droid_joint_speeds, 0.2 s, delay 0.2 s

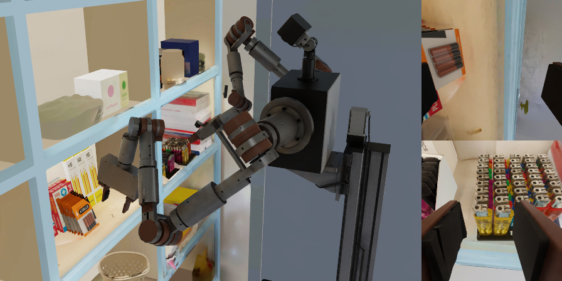R joints -140 -91 151 -126 65 80 139, 469 -195 127, 81 7 -59, 9 -100 1, 33. L joints 43 66 -70 -114 -39 130 45, 459 439 120, 31 -2 -95, -95 3 -31, 72. Camera -332 1594 830, 35 -87 -34, -93 -37 0

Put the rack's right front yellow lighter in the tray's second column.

[-0.12, -0.03, -0.09, 0.12, -0.10, -0.03, -0.01, 0.57, 0.00, 0.00, 0.00, 0.00, 0.00, 0.00, 0.00, 0.00]
